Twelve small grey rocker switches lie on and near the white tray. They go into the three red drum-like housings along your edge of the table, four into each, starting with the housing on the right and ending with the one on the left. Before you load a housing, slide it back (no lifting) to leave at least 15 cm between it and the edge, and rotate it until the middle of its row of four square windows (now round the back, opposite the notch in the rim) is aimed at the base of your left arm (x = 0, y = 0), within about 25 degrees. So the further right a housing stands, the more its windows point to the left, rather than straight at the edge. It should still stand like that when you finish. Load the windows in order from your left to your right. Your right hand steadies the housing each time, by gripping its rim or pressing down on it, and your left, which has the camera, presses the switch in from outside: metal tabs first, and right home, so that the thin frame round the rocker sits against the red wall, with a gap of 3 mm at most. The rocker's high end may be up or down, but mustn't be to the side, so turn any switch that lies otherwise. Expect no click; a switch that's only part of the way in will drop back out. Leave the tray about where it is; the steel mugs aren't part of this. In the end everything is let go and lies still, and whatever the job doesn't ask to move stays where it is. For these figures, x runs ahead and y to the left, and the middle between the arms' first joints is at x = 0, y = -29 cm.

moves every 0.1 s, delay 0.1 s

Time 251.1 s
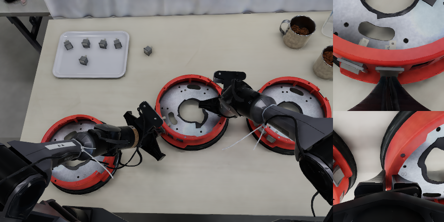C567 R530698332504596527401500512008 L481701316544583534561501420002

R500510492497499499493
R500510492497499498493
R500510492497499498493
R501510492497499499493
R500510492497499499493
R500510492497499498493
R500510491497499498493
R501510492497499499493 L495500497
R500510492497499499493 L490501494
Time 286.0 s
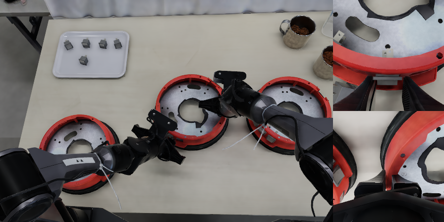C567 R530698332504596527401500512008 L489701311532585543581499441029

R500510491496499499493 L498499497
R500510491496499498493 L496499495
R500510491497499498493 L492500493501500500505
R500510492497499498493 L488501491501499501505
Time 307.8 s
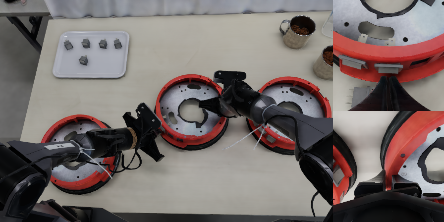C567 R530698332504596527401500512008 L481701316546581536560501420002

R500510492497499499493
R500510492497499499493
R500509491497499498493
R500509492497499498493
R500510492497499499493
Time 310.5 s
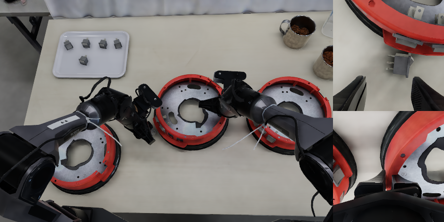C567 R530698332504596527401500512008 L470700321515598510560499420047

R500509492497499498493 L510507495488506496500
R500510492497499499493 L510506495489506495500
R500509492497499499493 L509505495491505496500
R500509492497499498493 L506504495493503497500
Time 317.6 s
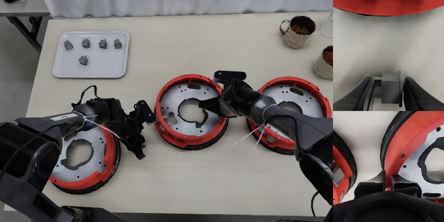C567 R530698332504596527401500512008 L466709311522597495546485412037

R500509492497499499493 L498501500499500500509
R500509492497499498493
R500510492497499498493
R500510492497499499493
R500509491497499499493
R500509492497499498493
R500510492497499498493
R500510491496499499493
R500509492497499499493
R500509492497499498493
R501510492497499498493
R500510492497499499493
R500509492497499499493
R500510491496499498493
R500510492497499498493
R500509492497499499493
R500509492497499499493
R500510492497499498493 L499493501
R500510492497499499493 L497486501
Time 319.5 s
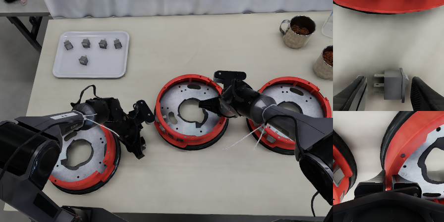C567 R530698332504596527401500512008 L465710312522597495546485413045

R500509492496499499493 L497478499
R500509492497499498493 L497473497500502501500
R501509492497499498493 L496476490500509506500
R500509492497499498493 L495482483500515510500
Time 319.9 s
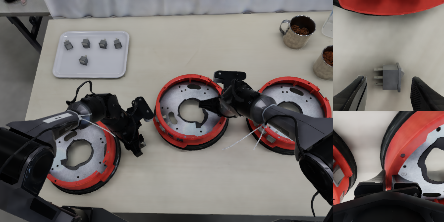C567 R530698332504596527401500512008 L465703311521598493544484412045

R500509492497499499493 L494490480501519513500
R500509492497499499493 L493495480501520515500
R500510491497499498493 L493497483502520515500
R500509492497499498493 L492497486503520515500
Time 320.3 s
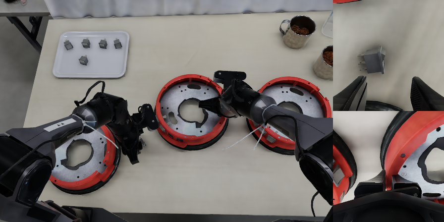C567 R530698332504596527401500512008 L463702305504599490525489404045

R500509492496499499493 L492497489504520514500
R500510492497499499493 L492497491505520514500
R500510492497499498493 L493497493506520514500
R501509492497499498493 L493497495507520514500
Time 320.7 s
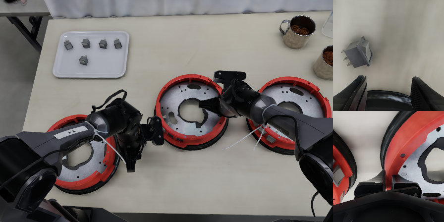C567 R530698332504596527401500512008 L462702302488599495504495400045

R500509491497499499493 L493497497507519514500
R500510492497499499493 L493497498507519514500
R500510492497499498493 L493498498507520515500
R500509492497499498493 L494498499508520515500
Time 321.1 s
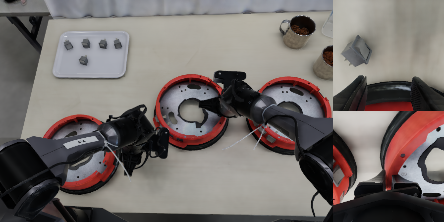C567 R530698332504596527401500512008 L461700302475597506481502402045

R500509492497499499493 L495498501508520515500
R500510492497499499493 L496497502509520514500
R500510492497499498493 L498497503509520514500
R500509492497499498493 L500496503510520513500
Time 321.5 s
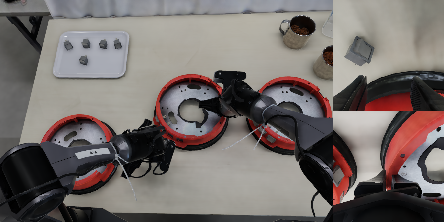C567 R530698332504596527401500512008 L462699303465591522459506409045

R500509492497499499493 L501496504510520513500
R500509491497499499493 L503496505510520513500
R500510492497499498493 L504497505510520513500
R500509492497499498493 L505497504511520513500
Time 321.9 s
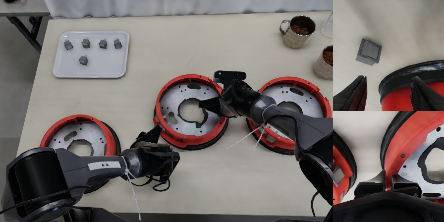C567 R530698332504596527401500512008 L464699304461584538438507422045

R500509492497499499493 L506497503511520513500
R500510491496499499493 L506498503510518512500
R500509492497499498493 L503498503508513509500
R500509492497499498493 L502500502507513509500
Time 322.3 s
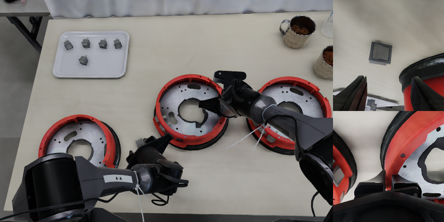C567 R530698332504596527401500512008 L467699305462575553423506436045

R501510492497499498493 L502501501507514511500
R500510492497499499493 L502501501507513510500
R500509492497499499493 L501500501506511509500
R500509492497499498493 L501500501506510508500
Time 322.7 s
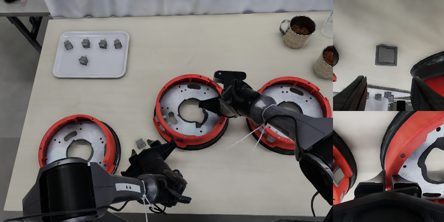C567 R530698332504596527401500512008 L469700305463569562415501448045

R500510492497499498493 L499499500505507506500
R500510492497499499493 L498498501504505504500
R500509491496499499493 L497498501503502502500
R500509492497499498493 L497497501502501502500
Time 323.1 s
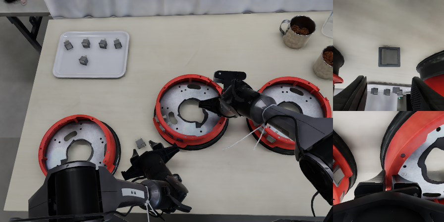C567 R530698332504596527401500512008 L470700305464567565412499452045

R500509492497499498493 L497498501502501502500
R500509492497499498493 L497498501502501502500
R500510492497499499493 L497498501
R500509492497499499493 L498498500
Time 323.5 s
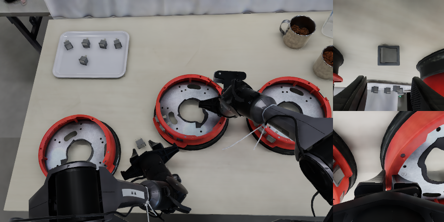C567 R530698332504596527401500512008 L469700305463565566412499453045

R500510492496499498493
R500510492497499498493
R500509492497499499493
R500509492496499499493
R500510492497499498493
R501509492497499498493 L500508503501501498500
R500509492497499498493 L499514505501502497500
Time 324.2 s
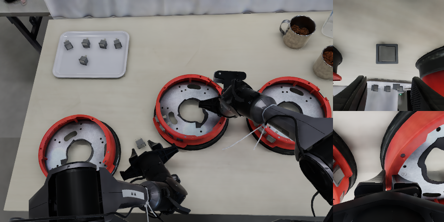C567 R530698332504596527401500512008 L468700305463564567412499453045

R500510492497499499493 L500516504501502497500
R500510492496499499493 L500516504
R500509492497499498493 L500514504
R500509492497499498493 L499513504
